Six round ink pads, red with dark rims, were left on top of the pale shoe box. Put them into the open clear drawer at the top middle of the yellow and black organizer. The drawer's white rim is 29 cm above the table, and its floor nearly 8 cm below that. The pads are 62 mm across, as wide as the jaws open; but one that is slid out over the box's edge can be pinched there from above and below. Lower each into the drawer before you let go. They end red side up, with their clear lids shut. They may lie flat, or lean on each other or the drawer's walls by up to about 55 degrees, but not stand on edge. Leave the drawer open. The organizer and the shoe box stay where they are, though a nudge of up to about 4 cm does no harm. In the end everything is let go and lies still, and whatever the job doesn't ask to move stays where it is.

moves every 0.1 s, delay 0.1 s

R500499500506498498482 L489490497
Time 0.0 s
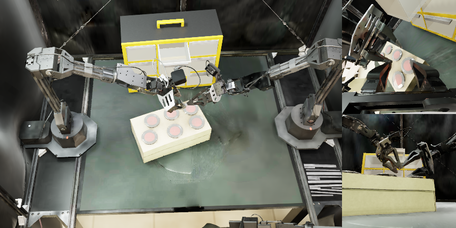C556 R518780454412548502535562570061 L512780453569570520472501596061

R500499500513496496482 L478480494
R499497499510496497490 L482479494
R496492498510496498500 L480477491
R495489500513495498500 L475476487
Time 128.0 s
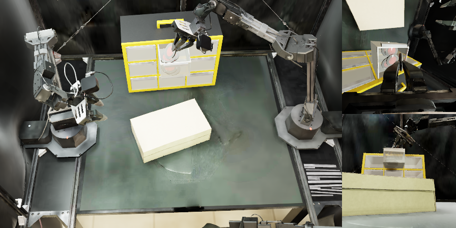C556 R502739479443580480424440474011 L444751420569570520472500596061

R496515497
R496516497
R497513498
R497510498
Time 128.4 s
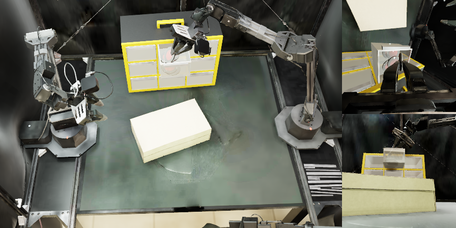C556 R501742478444581481423441474011 L444751420569570520472500596061

R498509498
R498509497
R498505498
R499504498
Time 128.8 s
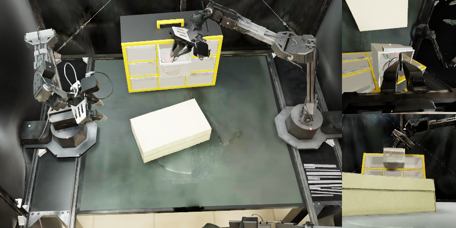C556 R501745478444581481423441474011 L444751420569570520472500596061

R499502498
R499503498
R499504498
R499504498
R499504498
R499503498
R499504499
R500502499
R499502499
R499503499
R499503499
R499502499
R499504499
R499503499
R499503499499500499514
R499503499499500499514
R500502501500500499511
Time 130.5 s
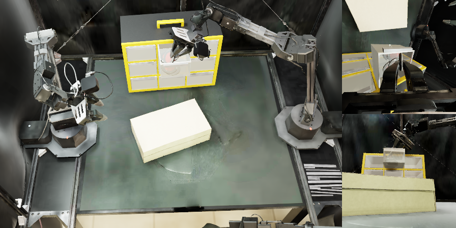C556 R501745477445581480423441474017 L444751420569570520472500596061

hold
hold
R498500500
R498500500
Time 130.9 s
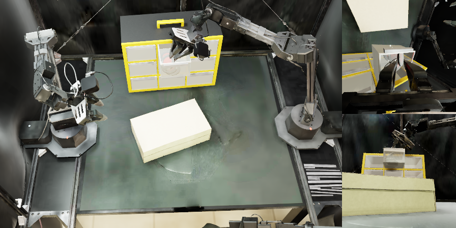C556 R501746477445581480423442474023 L444751420569570520472500596061

R503492502
R507485504
R515471506500503502500
R523459509499505504500
R533454511499512510500
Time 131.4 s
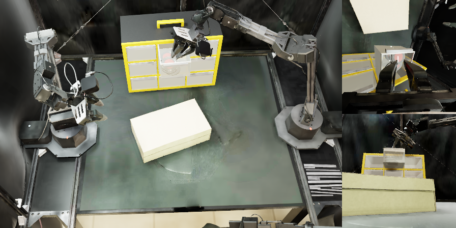C556 R504742477446582479422443475023 L444751420569570520472500596061

R538457510499517513500
R534469507499518513500
R526482504499514510500
R518490504499511508500
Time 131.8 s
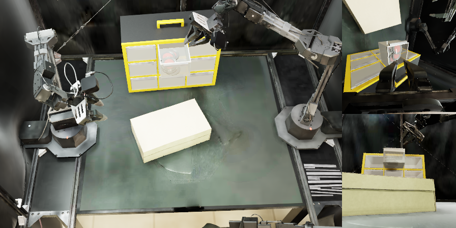C556 R515729479433574489427432488023 L444751420569570520472500596061

R515494504499510506500
R510497505499507504500
R508497506499506504500
R508498506499506503500
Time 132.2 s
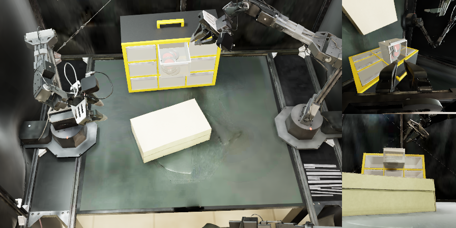C556 R519727479428569494431427494023 L444751420569570520472500596061

R508496506499507504500
R509496505499507504500
R509498505499507503500
R507498505499505502500
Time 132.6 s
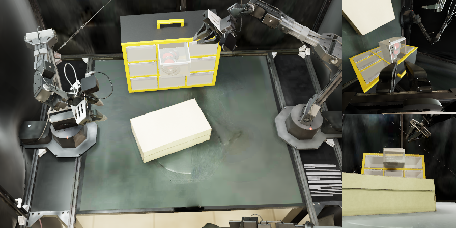C556 R522726479425566498434425499023 L444751420569570520472500596061

R504501504499503501500
R502501505
R501501506
R500502505
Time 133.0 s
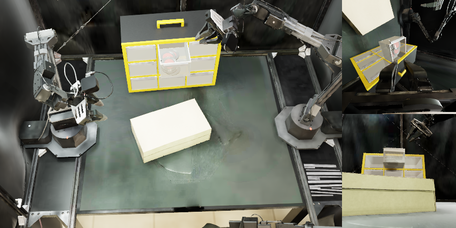C556 R523725479424565499435424500023 L444751420569570520472500596061

R500502505
R500502505
R500501504
R500501504
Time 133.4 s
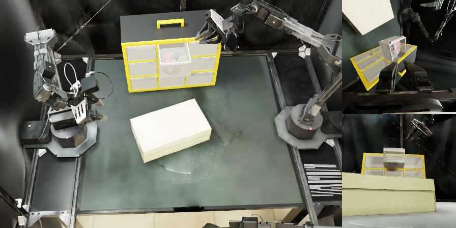C556 R523725479424565500435424500023 L444751420569570520472500596061

R500501504
R500501504
R500501504
R500501504
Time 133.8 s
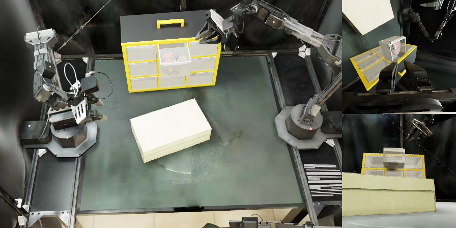C556 R523725479424565500435424500023 L444751420569570520472500596061

R500501504
R501501505
R500501504
R500501505
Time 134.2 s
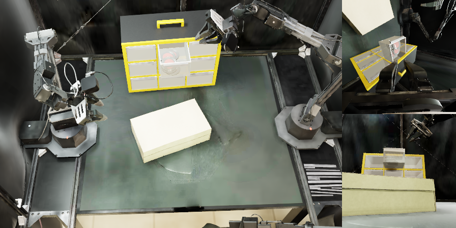C556 R523725479424565500435424500023 L444751420569570520472500596061

R500501504
R500501504
R500501504
R500501504
R501501505
R500501504
R500501504
R500501504
R500501505
R500501504
R500501504
R500501504
R500501502
R500502503
R500501503
R500502504
R500502503
done
